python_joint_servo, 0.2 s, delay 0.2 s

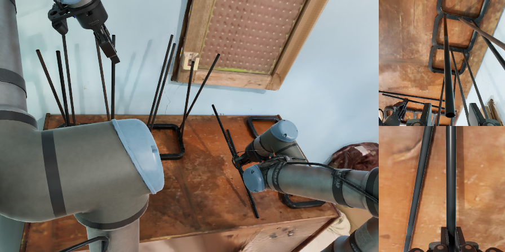R joints -74 -93 -135 -25 90 184, 477 -306 86, 26 10 -96, -21 98 4, 11. L joints -78 -105 -58 -109 63 273, 618 184 465, 8 -42 -90, 98 17 0, 46. Camera -110 198 920, 67 -28 -69, -20 -96 20
right.servo_j([-1.287, -1.631, -2.354, -0.428, 1.577, 3.220])
right.gripper.move(0.011)
left.servo_j([-1.357, -1.832, -1.005, -1.908, 1.102, 4.759])
left.gripper.move(0.046)

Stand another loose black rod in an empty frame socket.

right.servo_j([-1.308, -1.568, -2.438, -0.265, 1.620, 3.118])
right.gripper.move(0.000)
left.servo_j([-1.358, -1.856, -0.911, -1.978, 1.100, 4.761])
